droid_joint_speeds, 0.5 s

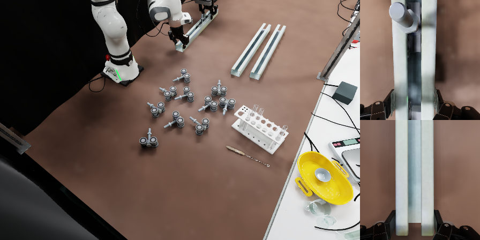R joints 64 8 8 -161 31 177 -49, 146 -165 29, -1 15 -99, 100 2 0, 57. L joints -21 4 -41 -166 19 169 9, 138 220 28, 0 0 -100, -100 -1 0, 57. Camera 843 -1145 870, -36 46 -81, 84 54 -7

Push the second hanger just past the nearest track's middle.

[0.07, -0.11, -0.11, -0.03, -0.15, -0.07, 0.13, 0.11, 0.00, 0.00, 0.00, 0.00, -0.01, -0.01, 0.01, 0.63]
